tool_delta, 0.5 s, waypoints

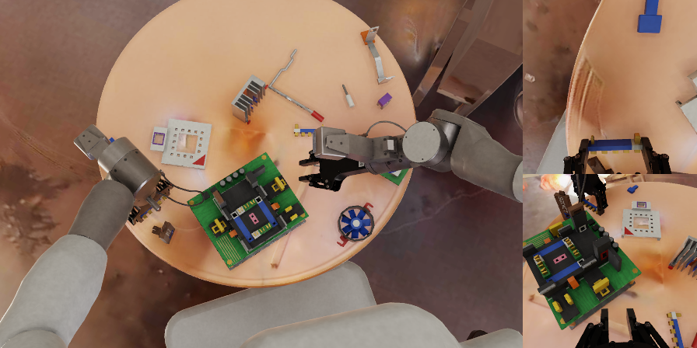R 82 1202 289, -73 68 0, 3 3 100, 22. L -210 1283 242, 0 100 0, 70 0 72, 63. Camera 1304, 0 97 23, 100 0 0

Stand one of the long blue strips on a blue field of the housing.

R600501461487528533501 L494520457485498496487
